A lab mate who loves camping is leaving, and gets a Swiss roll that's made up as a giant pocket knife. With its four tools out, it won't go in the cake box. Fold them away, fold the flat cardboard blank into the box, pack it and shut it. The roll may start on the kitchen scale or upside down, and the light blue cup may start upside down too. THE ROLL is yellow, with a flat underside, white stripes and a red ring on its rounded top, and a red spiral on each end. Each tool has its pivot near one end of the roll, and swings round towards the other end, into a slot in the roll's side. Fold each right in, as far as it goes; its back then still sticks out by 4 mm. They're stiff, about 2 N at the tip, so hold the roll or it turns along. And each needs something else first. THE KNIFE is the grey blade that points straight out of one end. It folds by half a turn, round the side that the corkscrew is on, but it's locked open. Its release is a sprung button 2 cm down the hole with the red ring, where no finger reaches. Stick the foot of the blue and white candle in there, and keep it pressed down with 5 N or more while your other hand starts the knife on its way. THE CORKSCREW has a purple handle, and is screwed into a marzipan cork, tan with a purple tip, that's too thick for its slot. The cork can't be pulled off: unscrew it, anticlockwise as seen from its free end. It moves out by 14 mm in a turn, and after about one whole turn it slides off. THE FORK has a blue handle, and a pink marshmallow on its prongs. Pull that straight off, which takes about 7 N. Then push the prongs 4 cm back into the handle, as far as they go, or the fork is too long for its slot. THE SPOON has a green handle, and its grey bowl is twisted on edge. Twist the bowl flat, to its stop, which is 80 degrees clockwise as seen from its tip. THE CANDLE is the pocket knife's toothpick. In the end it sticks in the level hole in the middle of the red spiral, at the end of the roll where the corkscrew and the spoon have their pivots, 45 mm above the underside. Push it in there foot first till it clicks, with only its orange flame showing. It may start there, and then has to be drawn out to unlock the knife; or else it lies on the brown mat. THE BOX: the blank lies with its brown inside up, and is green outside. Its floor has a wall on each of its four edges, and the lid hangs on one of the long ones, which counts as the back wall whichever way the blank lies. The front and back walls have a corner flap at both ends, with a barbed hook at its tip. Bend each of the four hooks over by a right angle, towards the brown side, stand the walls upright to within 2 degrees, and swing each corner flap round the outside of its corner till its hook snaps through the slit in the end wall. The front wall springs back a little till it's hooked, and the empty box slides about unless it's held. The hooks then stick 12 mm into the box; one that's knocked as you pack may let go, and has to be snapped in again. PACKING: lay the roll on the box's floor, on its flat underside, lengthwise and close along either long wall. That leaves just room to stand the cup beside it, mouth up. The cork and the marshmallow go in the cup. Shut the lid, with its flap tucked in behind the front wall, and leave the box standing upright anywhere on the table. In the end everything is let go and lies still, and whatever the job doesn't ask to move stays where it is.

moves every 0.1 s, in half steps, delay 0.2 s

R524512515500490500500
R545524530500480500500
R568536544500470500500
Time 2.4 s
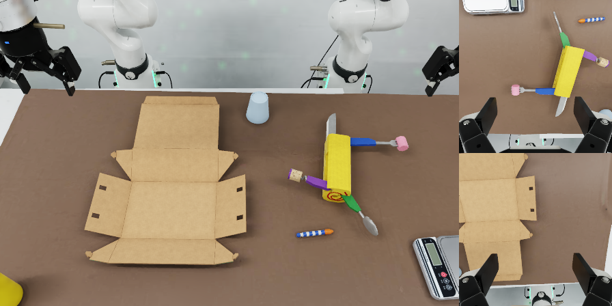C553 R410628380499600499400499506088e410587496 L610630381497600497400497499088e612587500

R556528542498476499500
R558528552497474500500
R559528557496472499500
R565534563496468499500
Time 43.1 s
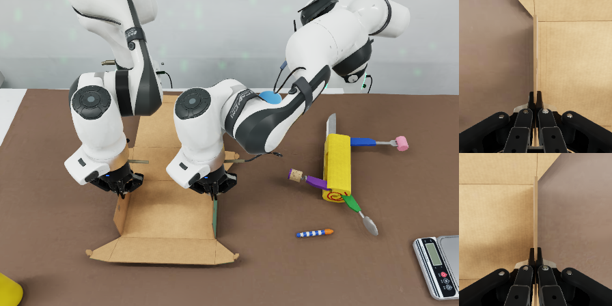C553 R429705366493600500400493502004e418596477 L490705366508600500400508502004e569642451

R499502502501500490497 L493500499500500503539
R494502500500500487497 L500502500500498500528
R492502501500500487497 L506502500501498498516
R487502500501498490497 L510502498
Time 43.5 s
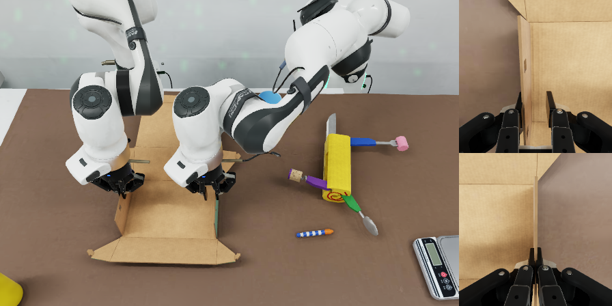C553 R430705366493600500400493502004e419596477 L488705366506600500400506502034e568642451

R487502500501498490497 L510478498
R487502500499498492497 L508456499
R487502500499498492497 L518446513
R489502501499500492497 L521456515
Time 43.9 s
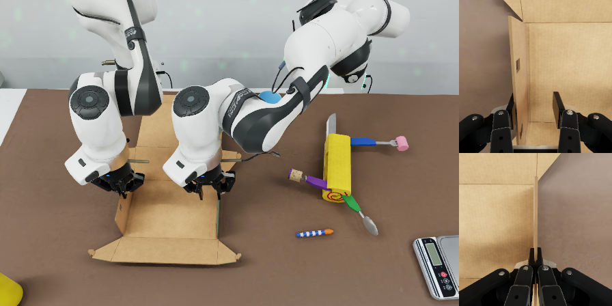C553 R430705367495600500400495502004e418596477 L488704366506600499400506502044e568642451

R489502501499500492497 L537462531
R490502499499500492497 L552462547504500495500
R490502499499500492497 L566460561504500495500
R491502492499492492497 L583460554506514492495
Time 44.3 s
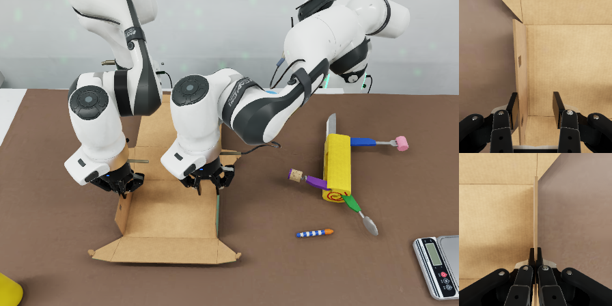C553 R430705367495600500400495501004e418596477 L487698366505600498400505502044e568640452

R493502484501484493497 L599468544509528489495
R498502472501474493497 L602476531510542488489
R502504463501468493497 L597482521511550491494
R511506452501460493497 L591486519511552491488
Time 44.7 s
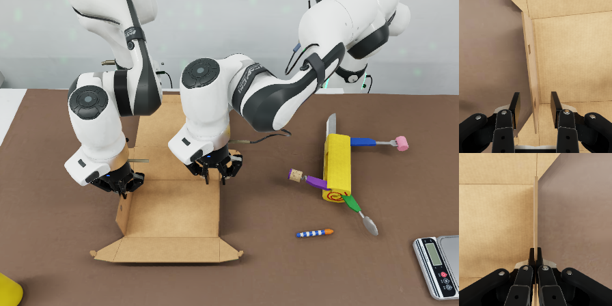C553 R431704366495600500400495497004e419596477 L493692370505600498401505511039e577629452

R515506445502452494497 L588484519511554491494
R524506444502448494497 L587482518511554491489
R528506445502446494497 L588478519511554491495
R531506448502444494497 L588476519511554491490
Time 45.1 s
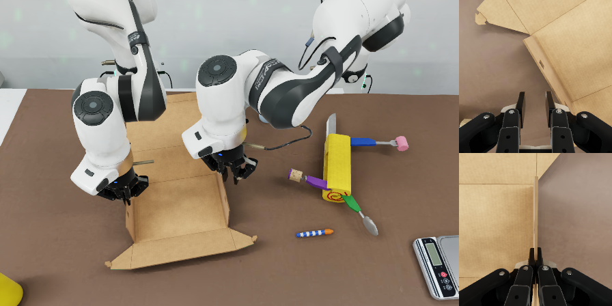C553 R435704360496600499403495477004e420599473 L502689369507600499407507537027e584623452

R531504450502444494497 L591476522511554491495
R535504456502444494497 L593476523512554489491
R533502460503444497497 L594476524512554489500
R534502466503444497497 L594478524513554488493
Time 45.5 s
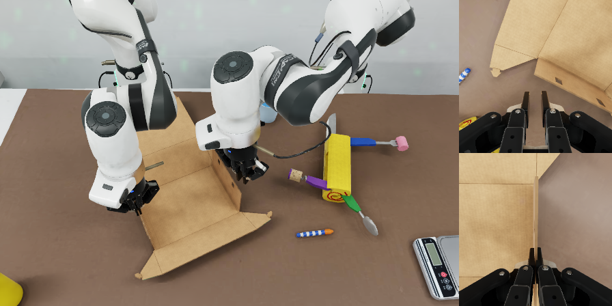C553 R443705354497600499413497451004e422603467 L509686368508600499421507561017e589620453

R534502469501442498497 L594478524513554488500
R533500473501442498497 L593478526513554488493
R532500477500442500497 L593478526513554488500
R531500482499442502497 L593476526513554488493
